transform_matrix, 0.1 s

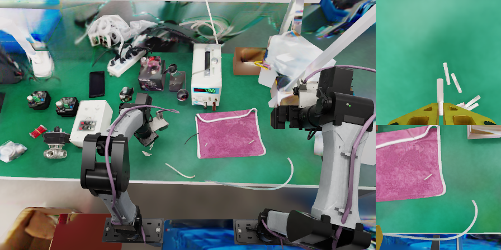R 277 -275 308, 46 0 -89, -1 -100 -1, 94. L 333 208 54, 10 0 -100, -74 -67 -7, 3. Camera -86 35 887, 51 1 -86, 1 -100 0
right matrix: 0.890 -0.006 0.457 0.277 -0.009 -1.000 0.004 -0.275 0.457 -0.007 -0.890 0.308; gripper: 0.094
left matrix: 0.670 -0.736 0.097 0.333 -0.740 -0.673 0.003 0.208 0.063 -0.074 -0.995 0.054; gripper: 0.003

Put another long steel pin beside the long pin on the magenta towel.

right matrix: 0.889 -0.006 0.457 0.277 -0.009 -1.000 0.004 -0.275 0.457 -0.007 -0.889 0.308
left matrix: 0.668 -0.734 0.121 0.335 -0.739 -0.674 -0.009 0.206 0.088 -0.083 -0.993 0.059; gripper: 0.000
